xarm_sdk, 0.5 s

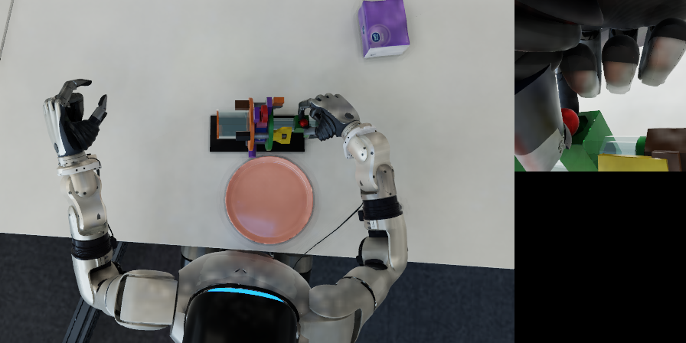R 336 -75 117, -23 53 -81, -91 -41 0, 16, tips -10 -83 122, -12 -111 122, -1 -82 78, 13 -84 74, 29 -88 66. L 305 279 266, 80 -60 3, 49 67 56, 25, tips 21 71 133, 19 109 132, 20 80 83, 32 82 74, 44 86 63. Camera 132 -11 899, 12 2 -99, 13 -99 0
right.set_servo_cartesian([336.2, -75.5, 116.6, -179.8, 35.5, -66.0])
right.set_gripper_position(156)
right.move_thumb(-10.1, -83.3, 122.4)
right.move_index(-11.8, -111.4, 122.2)
right.move_middle(-1.3, -82.3, 77.9)
right.move_ring(13.1, -84.4, 73.6)
right.move_little(28.5, -88.4, 66.3)
left.set_servo_cartesian([305.2, 278.9, 265.5, 87.3, 55.6, 50.6])
left.set_gripper_position(245)
left.move_thumb(20.8, 71.3, 132.9)
left.move_index(18.9, 108.5, 131.5)
left.move_middle(19.5, 80.1, 82.6)
left.move_ring(32.1, 82.4, 74.2)
left.move_little(44.3, 85.8, 63.2)

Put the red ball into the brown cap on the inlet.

right.set_servo_cartesian([339.2, -75.8, 121.0, -178.8, 35.2, -65.5])
right.set_gripper_position(0)
right.move_thumb(-10.1, -83.2, 122.5)
right.move_ring(13.1, -84.4, 73.4)
left.set_servo_cartesian([305.1, 278.7, 265.6, 87.3, 55.7, 50.6])
left.set_gripper_position(259)
left.move_thumb(20.9, 72.0, 132.7)
left.move_index(18.9, 108.3, 131.4)
left.move_middle(19.5, 80.1, 82.5)
